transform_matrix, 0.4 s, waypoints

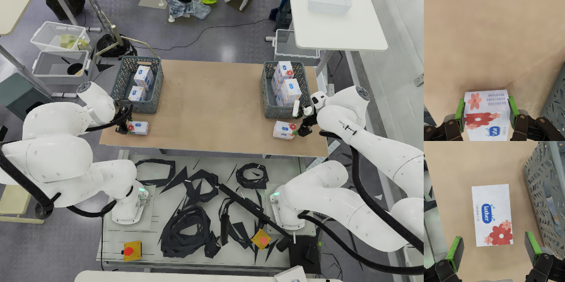R 321 -411 98, 8 41 -91, 98 -19 0, 81. L 321 424 21, 0 -24 -97, 100 -4 0, 55. Camera -221 -24 1069, 42 2 -91, 4 -100 0
right matrix: 0.175 0.981 0.081 0.321 0.890 -0.193 0.412 -0.411 0.420 0.000 -0.908 0.098; gripper: 0.081
left matrix: 0.039 0.999 -0.004 0.321 0.971 -0.039 -0.236 0.424 -0.236 0.005 -0.972 0.021; gripper: 0.055

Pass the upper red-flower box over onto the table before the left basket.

right matrix: 0.175 0.981 0.080 0.321 0.890 -0.193 0.413 -0.411 0.420 -0.001 -0.907 0.074; gripper: 0.082
left matrix: 0.046 0.999 0.004 0.322 0.969 -0.043 -0.241 0.424 -0.241 0.015 -0.970 0.029; gripper: 0.082
